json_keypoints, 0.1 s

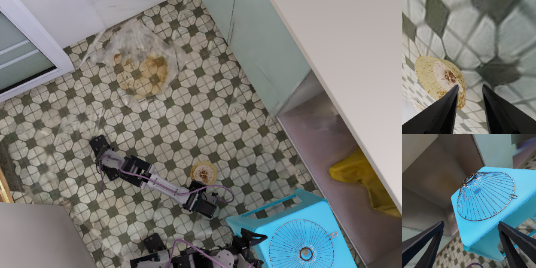R 337 -358 528, 87 -34 -36, -49 -69 -53, 89. L 277 -69 27, 31 23 -92, -74 -55 -39, 40. Camera 232 -166 2000, 8 15 -99, 86 -50 0
{"right": {"points": [232.5, -316.6, 571.1, 363.5, -320.3, 557.0, 309.9, -395.1, 498.9]}, "left": {"points": [239.0, -96.0, 137.6, 254.5, -85.5, 15.3, 299.0, -52.4, 38.6]}}

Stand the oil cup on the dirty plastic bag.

{"right": {"points": [232.6, -316.6, 571.0, 363.7, -320.0, 556.9, 309.7, -395.4, 498.6]}, "left": {"points": [238.9, -94.1, 137.5, 253.7, -82.2, 15.3, 298.4, -49.5, 38.7]}}
